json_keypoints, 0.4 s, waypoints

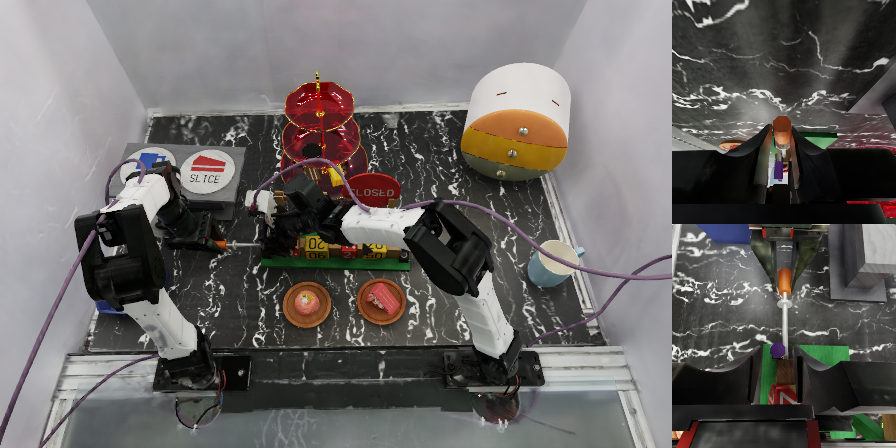R 275 185 76, 3 88 -48, 100 -4 0, 40. L 287 304 44, -3 -15 -99, 100 -2 -3, 20. Camera -189 3 940, 51 1 -86, -1 -100 -2
{"right": {"points": [271.3, 79.3, 133.7, 245.6, 185.9, 76.4, 305.3, 183.4, 76.2]}, "left": {"points": [290.8, 321.8, 163.0, 307.3, 303.6, 43.8, 267.5, 304.4, 44.8]}}

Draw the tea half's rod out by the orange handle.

{"right": {"points": [271.8, 76.4, 139.5, 245.2, 182.7, 81.9, 305.6, 180.6, 81.9]}, "left": {"points": [294.4, 337.2, 167.0, 306.3, 321.6, 47.8, 278.8, 322.8, 48.1]}}
